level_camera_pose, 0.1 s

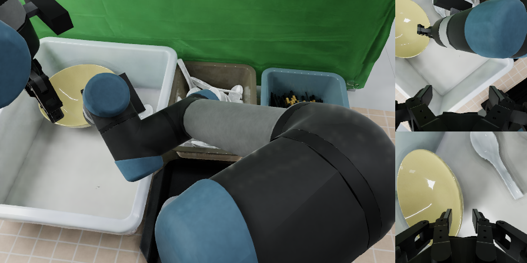R -244 686 517, -32 84 45, 48 55 -68, 32. L -254 440 370, 2 100 -1, 67 -1 -74, 85. Camera 792, 0 82 57, 100 0 0
R439671379468584545548555432032 L436610342502600499567499426085

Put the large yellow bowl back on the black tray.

R436679383469583546546555431032
